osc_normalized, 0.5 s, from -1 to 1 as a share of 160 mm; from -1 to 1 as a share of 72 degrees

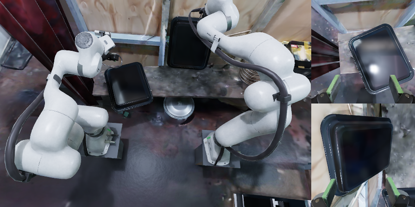R 584 -215 423, 41 -1 -91, -91 1 -41, 86. L 343 332 370, 44 3 -90, -2 -100 -4, 86. Camera -291 18 1220, 41 1 -91, 8 -100 2

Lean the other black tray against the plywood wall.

[0.000, 0.000, 0.000, 0.000, 0.000, 0.000, -1.00, -0.180, -0.298, -0.598, 0.198, 0.207, -0.038, -0.60]
